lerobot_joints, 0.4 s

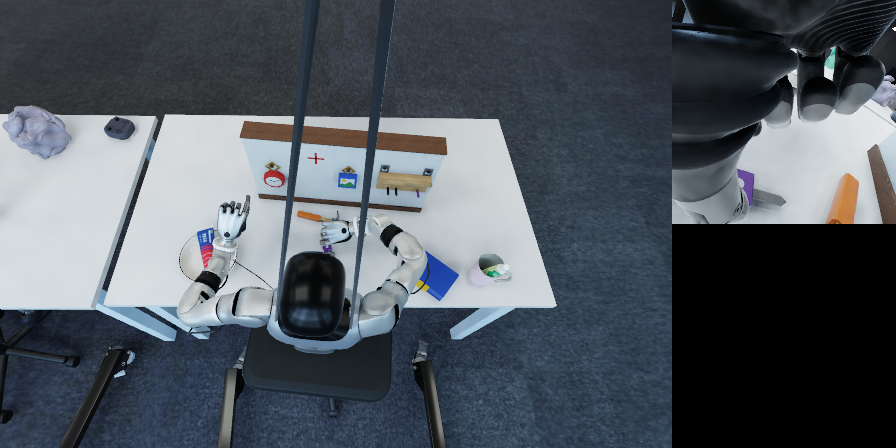R joints -63 -39 81 22 -77 -36 -38, 302 -6 57, 4 9 -100, -38 92 7, 45, tips -38 66 133, -36 124 131, -32 75 77, -47 78 73, -57 81 60. L joints 9 62 -18 -5 44 11 65, 311 236 219, 93 -34 -17, 10 -22 97, 34, tips 13 74 132, 10 121 131, 14 81 76, 29 84 75, 42 84 66. Camera -196 -47 1057, 48 3 -88, 9 -100 2
{"right_j1.pos": -62.8, "right_j2.pos": -39.1, "right_j3.pos": 80.8, "right_j4.pos": 22.3, "right_j5.pos": -77.1, "right_j6.pos": -36.0, "right_j7.pos": -37.6, "right_grip.pos": 54, "right_thumb_x.pos": -37.7, "right_thumb_y.pos": 65.6, "right_thumb_z.pos": 132.5, "right_index_x.pos": -36.3, "right_index_y.pos": 124.4, "right_index_z.pos": 130.5, "right_middle_x.pos": -32.4, "right_middle_y.pos": 75.1, "right_middle_z.pos": 77.3, "right_ring_x.pos": -47.2, "right_ring_y.pos": 78.0, "right_ring_z.pos": 73.1, "right_little_x.pos": -57.0, "right_little_y.pos": 80.8, "right_little_z.pos": 60.0, "left_j1.pos": 8.9, "left_j2.pos": 61.8, "left_j3.pos": -18.1, "left_j4.pos": -4.7, "left_j5.pos": 43.5, "left_j6.pos": 10.9, "left_j7.pos": 65.3, "left_grip.pos": 40, "left_thumb_x.pos": 12.6, "left_thumb_y.pos": 74.1, "left_thumb_z.pos": 132.4, "left_index_x.pos": 10.4, "left_index_y.pos": 120.8, "left_index_z.pos": 130.8, "left_middle_x.pos": 13.9, "left_middle_y.pos": 81.5, "left_middle_z.pos": 76.4, "left_ring_x.pos": 29.1, "left_ring_y.pos": 83.9, "left_ring_z.pos": 74.8, "left_little_x.pos": 42.4, "left_little_y.pos": 84.5, "left_little_z.pos": 66.2}

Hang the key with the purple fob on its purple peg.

{"right_j1.pos": -65.1, "right_j2.pos": -32.5, "right_j3.pos": 83.3, "right_j4.pos": 29.4, "right_j5.pos": -78.4, "right_j6.pos": -39.1, "right_j7.pos": -38.7, "right_grip.pos": 59, "right_thumb_x.pos": -38.0, "right_thumb_y.pos": 66.5, "right_thumb_z.pos": 132.2, "right_index_x.pos": -36.4, "right_index_y.pos": 124.3, "right_index_z.pos": 130.5, "right_middle_x.pos": -32.4, "right_middle_y.pos": 75.1, "right_middle_z.pos": 77.3, "right_ring_x.pos": -47.2, "right_ring_y.pos": 78.0, "right_ring_z.pos": 73.1, "right_little_x.pos": -57.0, "right_little_y.pos": 80.8, "right_little_z.pos": 59.9, "left_j1.pos": 8.9, "left_j2.pos": 61.8, "left_j3.pos": -18.1, "left_j4.pos": -4.7, "left_j5.pos": 43.5, "left_j6.pos": 10.9, "left_j7.pos": 65.3, "left_grip.pos": 42, "left_thumb_x.pos": 12.7, "left_thumb_y.pos": 74.5, "left_thumb_z.pos": 132.3, "left_index_x.pos": 10.5, "left_index_y.pos": 120.5, "left_index_z.pos": 130.8, "left_middle_x.pos": 13.9, "left_middle_y.pos": 81.5, "left_middle_z.pos": 76.4, "left_ring_x.pos": 29.1, "left_ring_y.pos": 83.9, "left_ring_z.pos": 74.8, "left_little_x.pos": 42.4, "left_little_y.pos": 84.5, "left_little_z.pos": 66.2}
